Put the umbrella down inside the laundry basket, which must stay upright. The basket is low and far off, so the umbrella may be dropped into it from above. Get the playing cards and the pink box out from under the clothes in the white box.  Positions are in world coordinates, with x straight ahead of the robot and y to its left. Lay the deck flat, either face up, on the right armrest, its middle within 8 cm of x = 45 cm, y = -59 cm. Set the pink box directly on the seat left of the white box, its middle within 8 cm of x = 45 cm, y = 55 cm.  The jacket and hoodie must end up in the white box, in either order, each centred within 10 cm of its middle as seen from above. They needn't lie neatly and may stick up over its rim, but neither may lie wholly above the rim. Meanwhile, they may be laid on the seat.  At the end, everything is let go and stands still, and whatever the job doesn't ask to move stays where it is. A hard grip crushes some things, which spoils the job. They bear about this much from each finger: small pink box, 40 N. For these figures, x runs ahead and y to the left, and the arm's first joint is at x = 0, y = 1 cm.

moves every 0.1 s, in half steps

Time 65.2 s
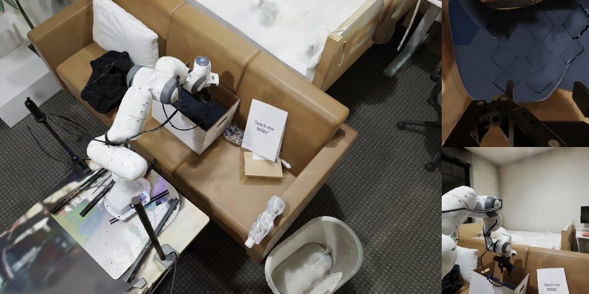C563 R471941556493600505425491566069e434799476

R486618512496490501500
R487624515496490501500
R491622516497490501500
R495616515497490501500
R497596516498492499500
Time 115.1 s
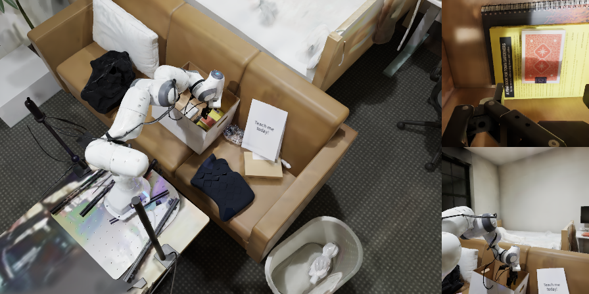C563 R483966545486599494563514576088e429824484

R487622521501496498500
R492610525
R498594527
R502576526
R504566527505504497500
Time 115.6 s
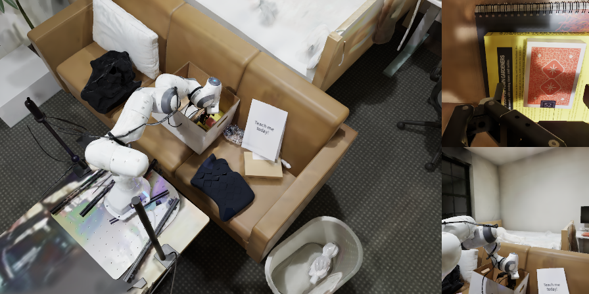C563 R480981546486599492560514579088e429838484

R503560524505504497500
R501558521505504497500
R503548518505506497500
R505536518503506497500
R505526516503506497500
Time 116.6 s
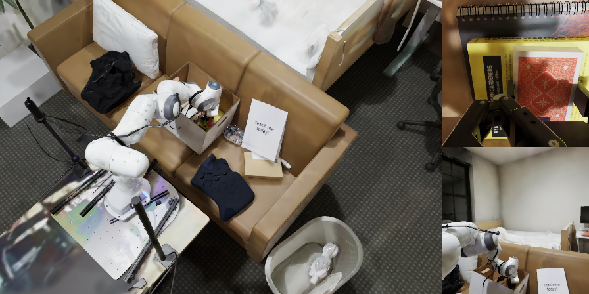C563 R480988547487599494562513578066e430846482

R499506508501500498460
R499506508501500498460
R500506506501500498460
R500506506
R500506506
R500506506
R500506506
R500506506
R500506506
R500506506
R500506506
R500506506
R500506506
R500506506
R500506506
R504484508
R508462509
R514432509
R518402508501502498490
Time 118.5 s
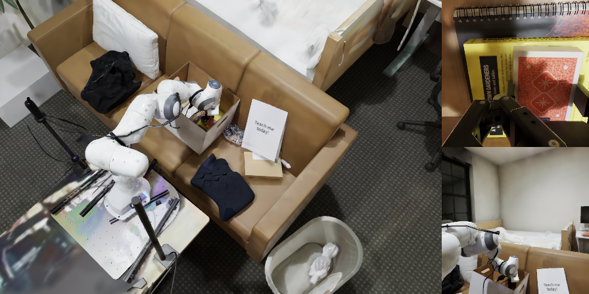C563 R481986549487599496562511577066e430844482

R522364503501502498490
R523338495501502498490
R519320487501502496490
R514310482501500496490
R508308475501498496490
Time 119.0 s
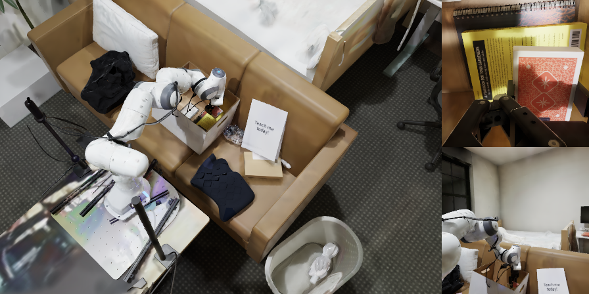C563 R490961554491600500566506575066e430825483

R502308473503498499490
R500310468501494498490
R499312466500490500490
R499312464498476499490
R502310463498466499490
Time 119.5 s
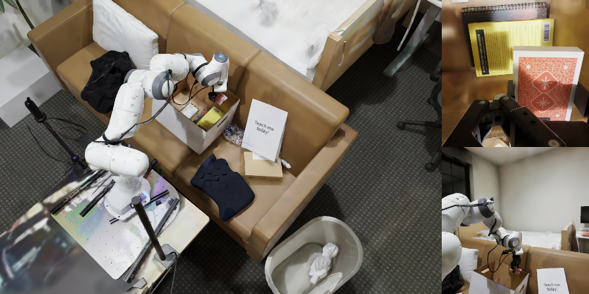C563 R496930555494600504564500577066e427802480

R514332437496456499490
R527356412496452499490
R545396369496448499490
R556426340496446501490
R566452317496446501490
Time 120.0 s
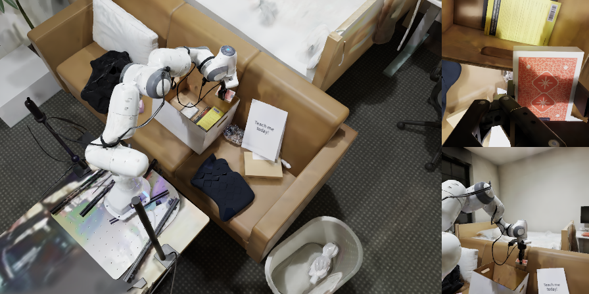C563 R507909540496600502540500592066e429787472

R570466312498446499490e534418416
R570472317501446498490e536426417
R564472323503446497490
R561472331503446497490
R560470335503444497490
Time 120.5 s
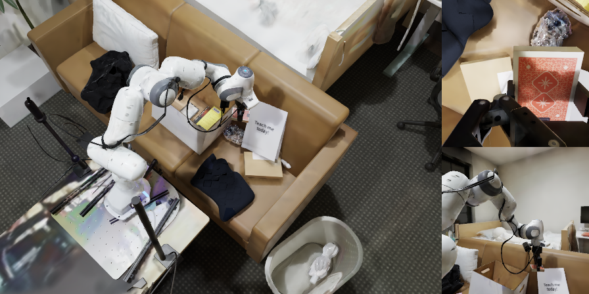C563 R527908506498600500512500599066e438779460

R559472338503444497490
R562472341505446497490
R564474342505446497490
R566474343503446497490
R568474343504446495490
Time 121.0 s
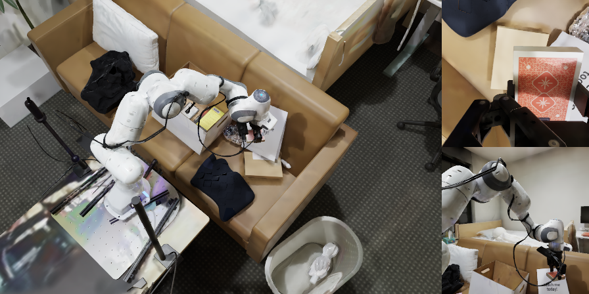C563 R544906475499600501482499598066e447776448

R571476346504444495490
R574476350504444495490
R578474351502444494490
R584476353502446494490
R588482352501446496490
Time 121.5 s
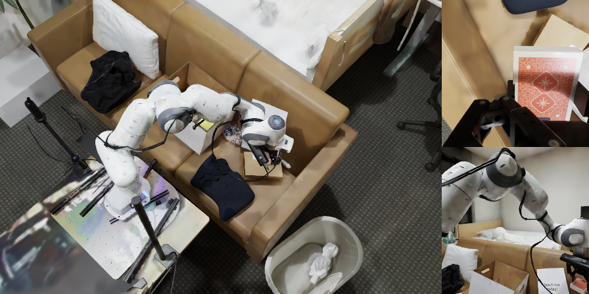C563 R560903443503600504454498589066e456777434

R590490353501444496490
R592496353501444498490
R593516356499444497490
R594532360499446497490
R581568388498458499490
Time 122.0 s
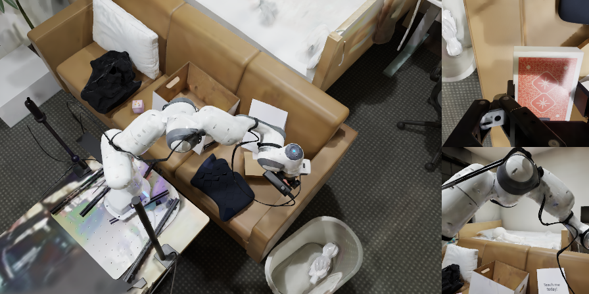C563 R576905413505600506430499572066e467786421

R568598413499470502490
R551614447499480502490
R541620471497486501490
R533594490498488499490
R530568499499490497490
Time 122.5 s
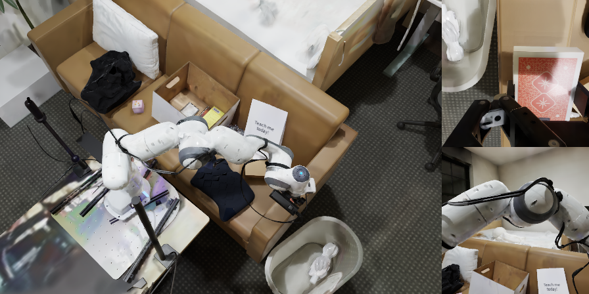C563 R582926402502600506426498567066e476804414

R527544502499492496490
R525530502499492496490
R521524500501492496490
R518524502501494496490
R515514501501494496490
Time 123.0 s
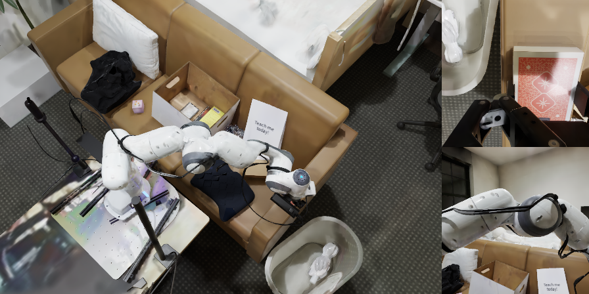C563 R583934402502600505425498566066e478811413

R514506502501494496490
R513496504501494496522
R513494504499494496522
R511494506501494496522
R509494505501494496516
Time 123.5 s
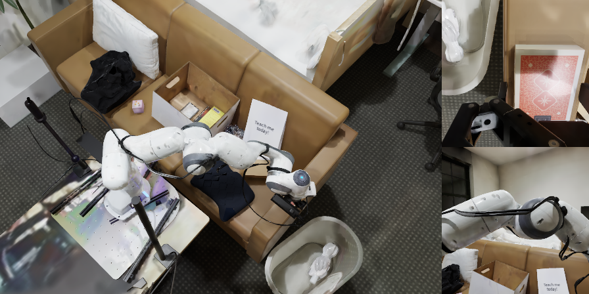C563 R584934402503600506425498566085e478813413

R505496504501494496507
hold
hold
hold
hold
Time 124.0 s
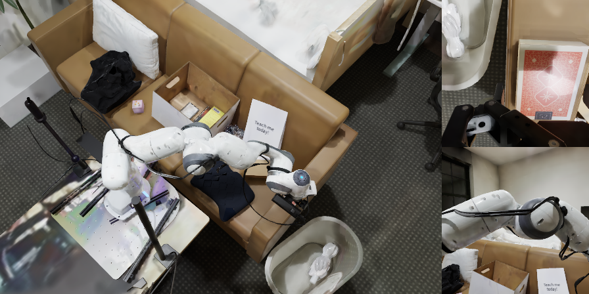C563 R585934402504600506423499564088e478813413

hold
R496500501
R496500501
hold
hold
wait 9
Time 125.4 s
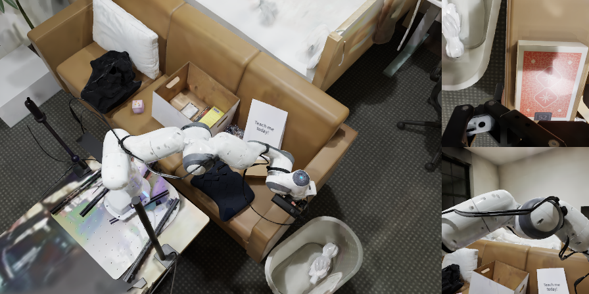C563 R585934402504600506423499564088e478812413

hold
hold
hold
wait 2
R500476500
R500452500
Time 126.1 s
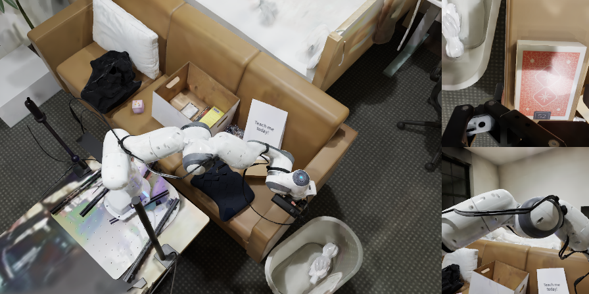C563 R585933402504600506423499564088e478811413

R496410501
R487378502497502503500
R465366505496502505500
R444368509495504509500
R400404524495506509500
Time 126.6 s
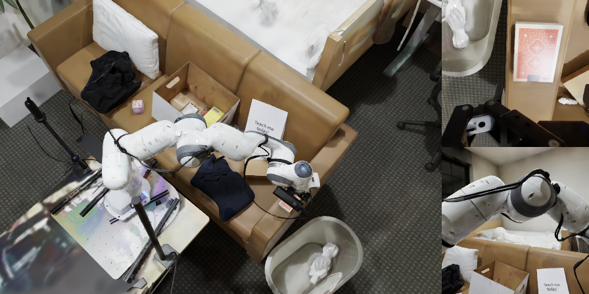C563 R585912404506600507423500564088e473797415

R362440535492508510500
R326480549491510510500
R309502558489510507500
R299512561490512505500
R295512560490512505500
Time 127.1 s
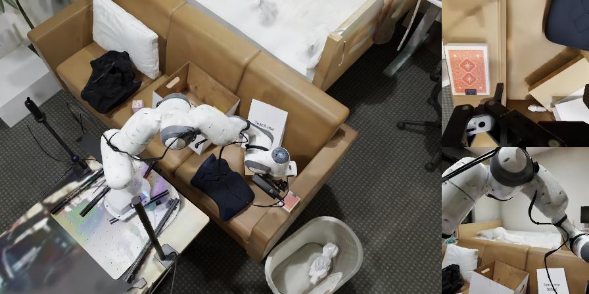C563 R556911417501600505425497566088e460777422

R299508556491512503500
R305504556491512501500
R313512557493510502500
R319520557494510500500
R344548552494510500500
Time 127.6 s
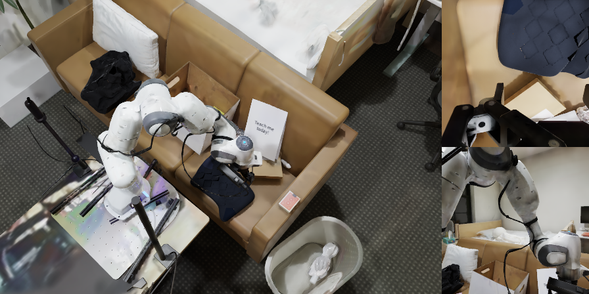C563 R520917429498600502427498569088e446765428

R365572553496510499500
R406598543497510497500
R438614535497510497500
R476610522499508497500
R500602513498506499500
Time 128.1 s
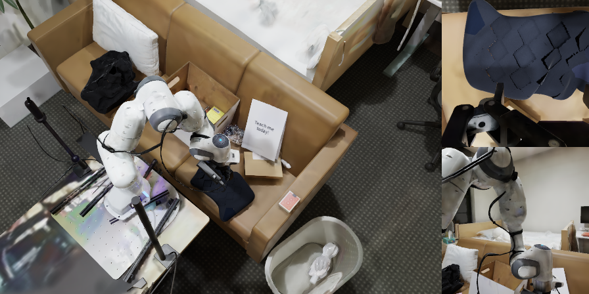C563 R499932437499600500429499571088e448768433

R520570504
R532544504
R537524508
R537514510
R534512511
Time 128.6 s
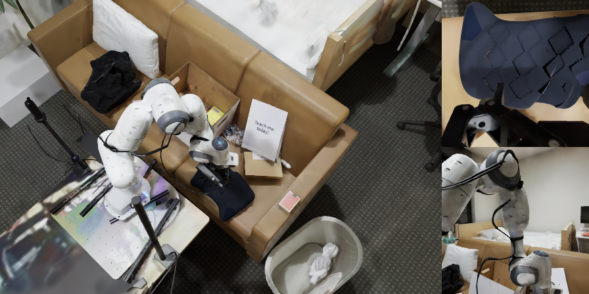C563 R498938437498600499430500571088e453773434

R530512510
R525514506
R516512503
R508510501
R502504501
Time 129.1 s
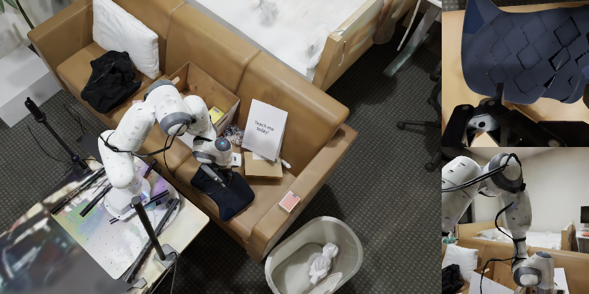C563 R502940437499600500431500572088e455775434

hold
R497496501
R497496501
R497496501
R498496499
R498496499
R498496499
R498496499
R498496499
R498496499
R498496499
R498496499
R498496499
R498496499
R496496499
R496498499
R496498499
hold
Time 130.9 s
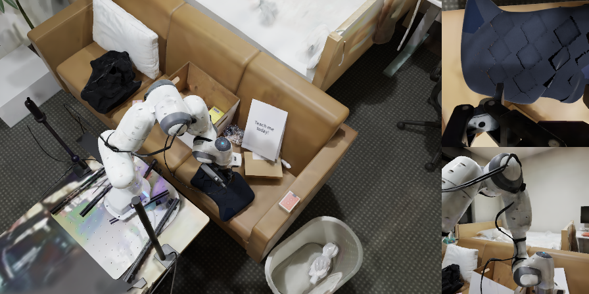C563 R502940438499600500431499572088e455775434

hold
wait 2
R499522502500502500482
R499544502500504500482
R501576504500506500484
R507606504501508498494
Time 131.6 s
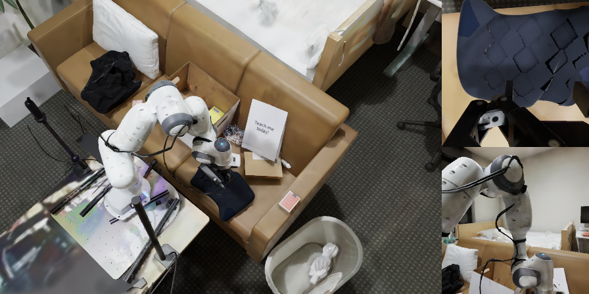C563 R500943438498600500432498573070e457778434

R515630505501510498500
R519642506499512497500
R521648507499512496500
R522648509499514496500
R519642513501514496500
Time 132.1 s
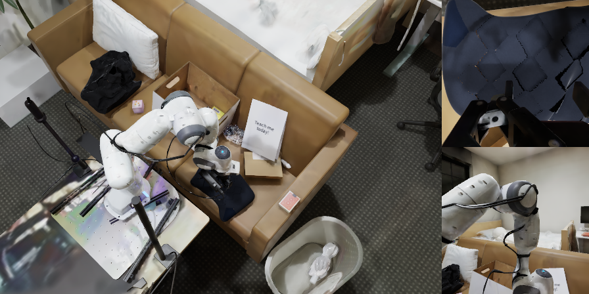C563 R500962438497600500434498575070e468794434

R520636511502514494500
R520616511502514494500
R518600510500512494500
R518584510500510494500
R516574509500508494500
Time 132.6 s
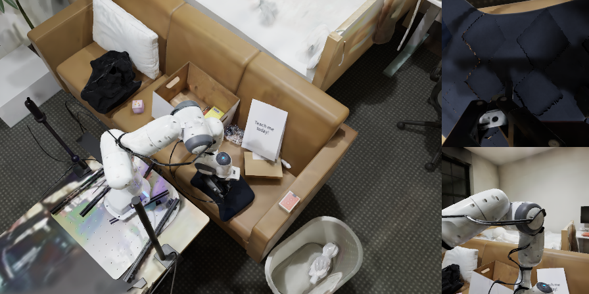C563 R501978438497600500437498578070e474809434

R514570509502508494500
R510568508501506496500
R508556507501506496500
R508544507499506496500
R508534507499506496460
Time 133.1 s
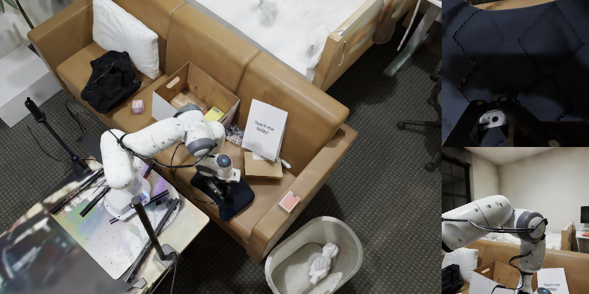C563 R502984439497600500438498578069e475816434

R506528506499506496460
R504524506499504496460
R503524505499504496460
R503522505499504496460
R503520503501502496462
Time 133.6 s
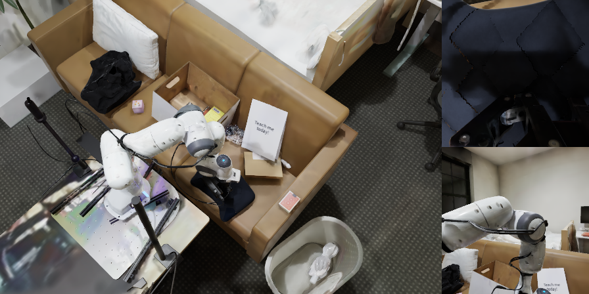C563 R502985439498600500439499579025e475817434

R501520504501502498472
R503518503501502498478
R503518503501502498478
R503518503501502498478
R503518503
R503518503
R503518503
R503518503
R503518503
R503518503
R503518503
R503518503
R503518503
R503518503
R503518503
R503518503
R503496503
R504474501
R504428501
R506384500
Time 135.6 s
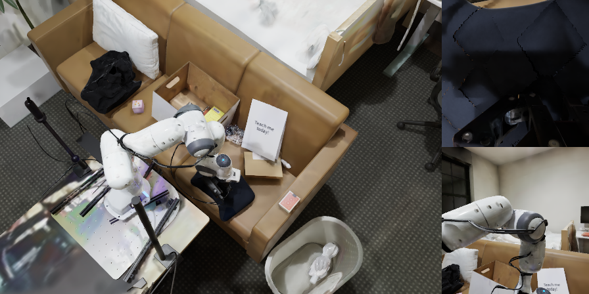C563 R503983439499600500439499579020e474814434

R504334499
R501300498500502500482
R498280499499500502484
R495270503499500504484
R501270511498498506484
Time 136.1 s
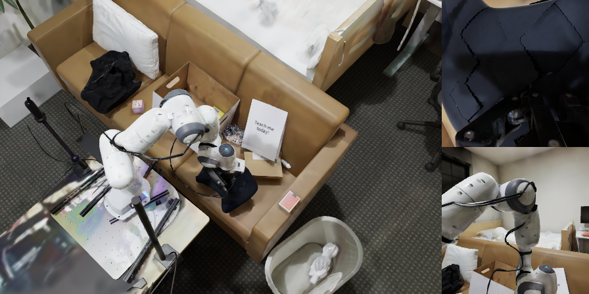C563 R509953440501600500439500579016e464789435

R506274521500496506490
R516282528500496506490
R524292535500496506490
R531300535500496506490
R536306537500494506490
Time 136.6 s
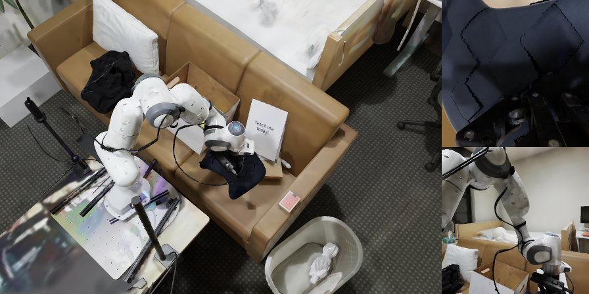C563 R517917447499600500436499576016e443766435

R540310547500494506490
R543314554501494504490
R532324578499494504490
R518334599499494504490
R493362624498494506490
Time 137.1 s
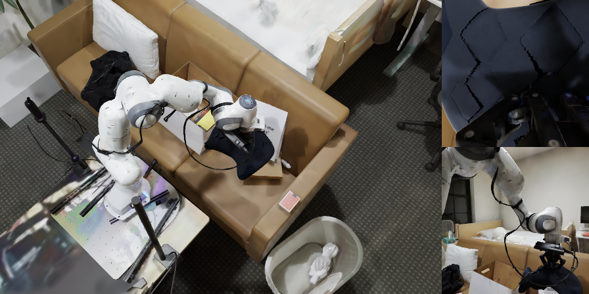C563 R524887461496600501432497573016e431757430

R472386642496492505490
R452420653496492505490
R438444657496494505490
R430462656496494505490
R428470655495494503490
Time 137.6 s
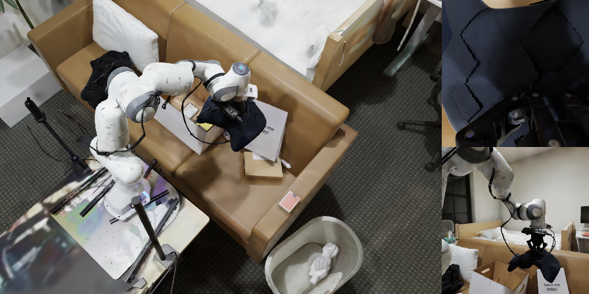C563 R513875492493600502428494569016e426756435

R433476655495494503490
R435480655495496503490
R436482658495496503490
R439482661495496503490
R438484663495496503490
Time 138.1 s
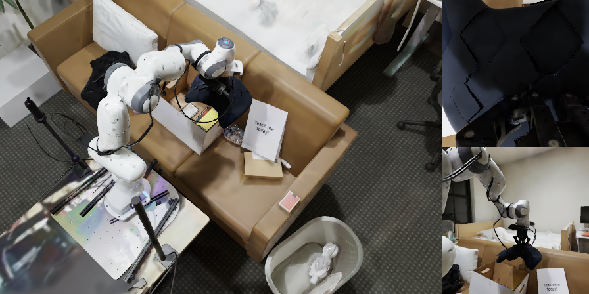C563 R497873523492600501425493566016e424760444

R438486665495496503490
R437508660495494503490
R437528656496494505490
R443568629497496503490
R452598602
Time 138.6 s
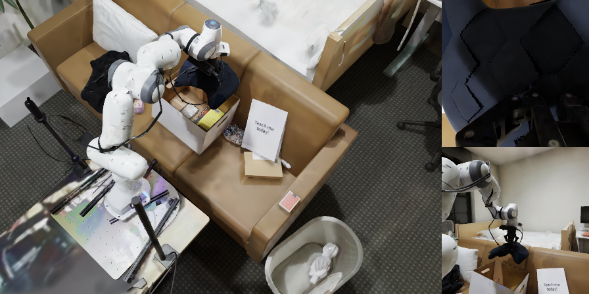C563 R482879550491600499421493562016e425769458

R464626566
R474640542
R480644523
R480642515
R479634508
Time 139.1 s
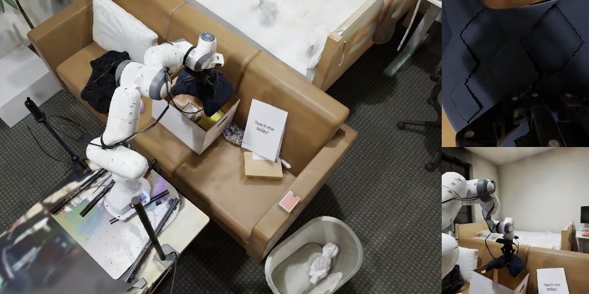C563 R476908556490600497421494561016e428782469

R477628507
R475620505
R475614506
R477612507
R479612508
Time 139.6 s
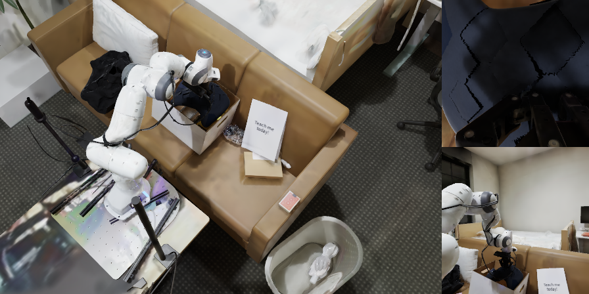C563 R471933554490599497421494562016e430794476

R480612510
R481614513
R482616517
R482616517
R486602518
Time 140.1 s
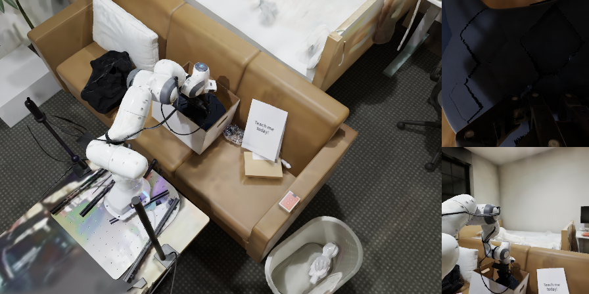C563 R466956552490599497421494562016e431808481

R489586520
R493568521
R495554522
R497546522
R495542522
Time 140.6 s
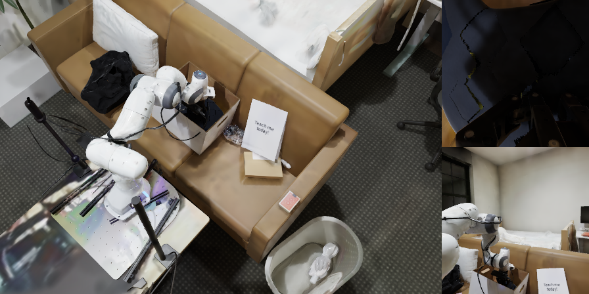C563 R465969553490599498421494561016e432819483

R496528520
R495522515
R494516513502504501540
R494512513502504501540
R492512512502504501540
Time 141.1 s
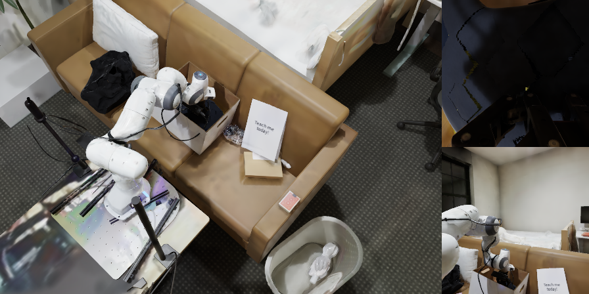C563 R465971554490599498421493561030e432822483

R492510510502504501535
R496508507500502500525
R498504506500502500516
R501500503500502500507
hold
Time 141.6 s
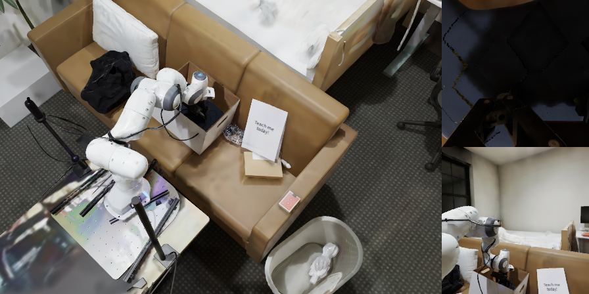C563 R464972555490599499422493563060e431824483

hold
hold
hold
hold
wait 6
R505476497
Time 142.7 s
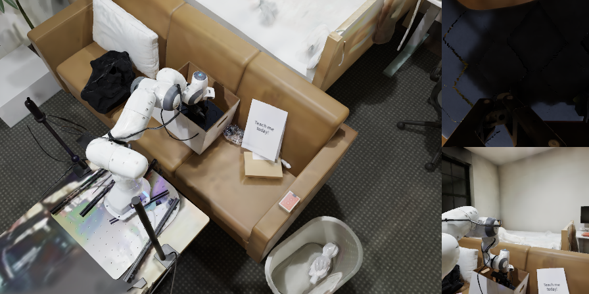C563 R464972555490599499423493563060e431823483

R509454499
R515408501
R520368498
R523328495497498501500
R523304487497496503500
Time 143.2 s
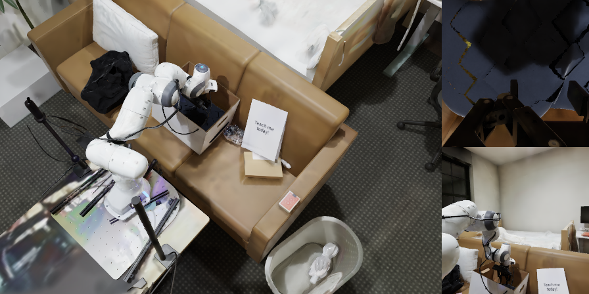C563 R469956559491600500423493563060e431813482

R524294478499484502528
R521294473504474501528
R521298467506462500526
R523304463506454500517
R498316468509448499507
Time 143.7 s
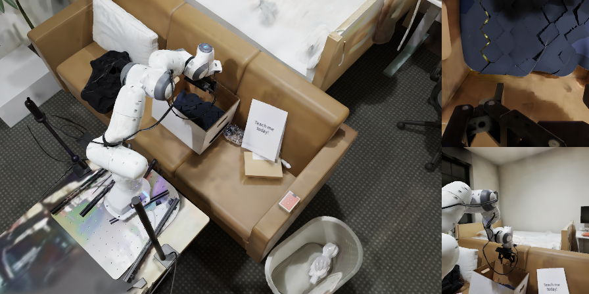C563 R475919561492600504415491551088e429789473

R473328474511444497500
R419360484511440497500
R377388491512436495500
R339428496512436495500
R324456497513440494500
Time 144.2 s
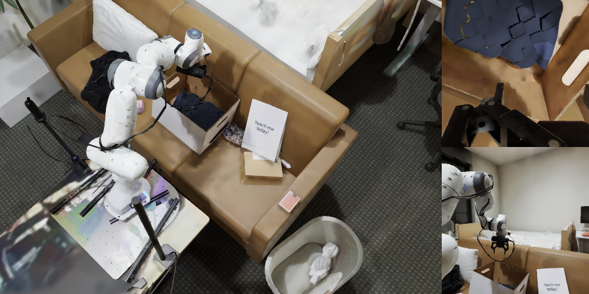C563 R457896565489599510403487520088e422773463

R320480502513444492500
R322492503516446490500
R327498507516448489500
R331496508516448489500
R334494511516448489500
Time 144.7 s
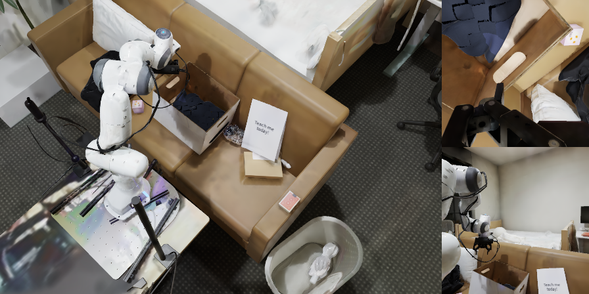C563 R420896569487598515401488490088e412768462

R333492515516450490500
R334492518518450491500
R334492519518450491500
R334494524518448491500
R333498528518448491500
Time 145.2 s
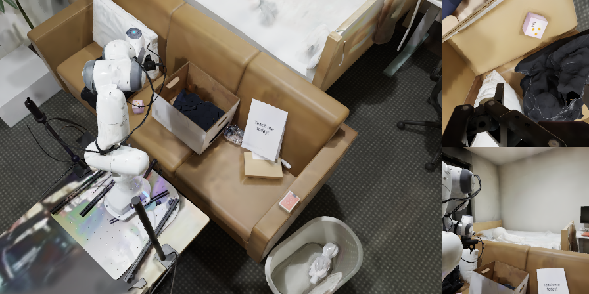C563 R385895573484597519407492463088e403768463

R333504534520448492500
R331510542521448492500
R335532554521448494500
R339552561521448494500
R361582570515458494500
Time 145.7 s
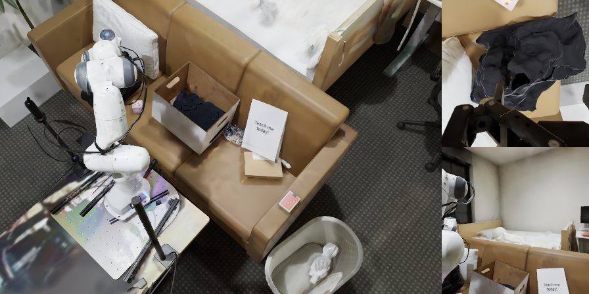C563 R352899577481596522421499439088e394775469

R383604575509468497500
R415618580508478496500
R437626583506484496500
R461608574506488496500
R475588565505490497500
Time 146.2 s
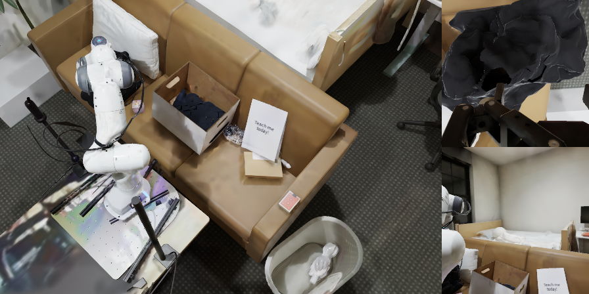C563 R336919584480596520427499432088e387793481

R488550551507492498500
R498522539507492498500
R503502530506492496500
R503494524506492496500
R505494518506492496500
